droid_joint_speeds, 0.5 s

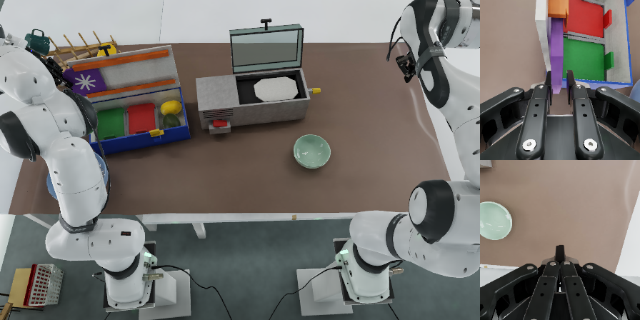R joints -8 -23 -2 -112 -1 89 -13, 418 -476 376, 0 -1 -100, 9 -100 1, 0. L joints -4 32 45 -79 -47 71 117, 558 610 203, -6 -62 -78, -95 -21 25, 18. Camera -230 27 1163, 44 -1 -90, -2 -100 0

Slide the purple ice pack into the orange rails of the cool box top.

[0.00, 0.00, 0.00, 0.00, 0.00, 0.00, 0.00, 1.00, 0.01, 0.02, 0.00, 0.02, -0.02, -0.02, 0.00, 0.71]
